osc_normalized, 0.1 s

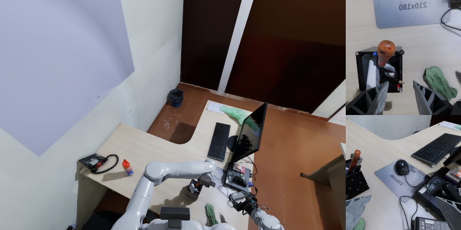R 254 -400 218, 77 30 -56, 37 -93 1, 82. L 317 -192 183, 0 -1 -100, -47 -88 0, 31. Camera -58 8 1298, 68 2 -73, 3 -100 0

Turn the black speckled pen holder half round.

[0.000, 0.000, 0.000, 0.000, 0.000, 0.000, -0.99, 0.006, -0.004, -0.060, -0.007, -0.005, -0.001, 0.28]
